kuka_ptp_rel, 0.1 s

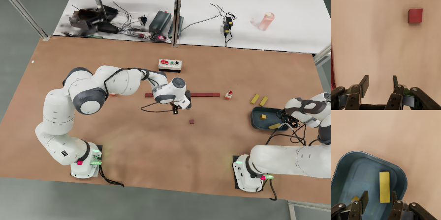R joints -8 -8 -34 -159 -8 152 36, 298 -764 96, 0 0 -100, -93 -36 0, 48. L joints -39 36 -23 -104 20 134 13, 338 -29 70, -1 0 -100, -99 -11 1, 48. Camera -141 14 1178, 39 1 -92, 8 -100 2

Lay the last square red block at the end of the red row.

L: PTP_REL {A1 -2.40, A2 2.63, A3 0.12, A4 4.21, A5 0.33, A6 -1.64, A7 -1.40}
